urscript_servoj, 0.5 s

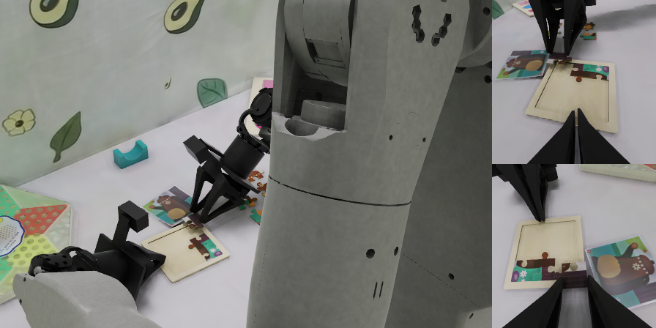R joints 2 -9 26 96 30 -27 65, 424 90 27, 6 73 -68, 99 -15 -7, 28. L joints -16 25 1 -94 -3 -8 77, 382 206 17, 12 -89 -45, -99 -12 -1, 3. Camera -329 611 823, 61 -51 -61, -64 -77 0
servoj([0.0336, -0.1501, 0.4547, 1.6814, 0.5175, -0.4675, 1.1410]) # right
rq_move(175) # right
servoj([-0.2772, 0.4325, 0.0132, -1.6341, -0.0438, -0.1473, 1.3488]) # left
rq_move(246) # left

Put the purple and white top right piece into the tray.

servoj([0.0428, -0.1416, 0.4633, 1.6789, 0.5211, -0.4674, 1.1303]) # right
rq_move(187) # right
rq_move(244) # left
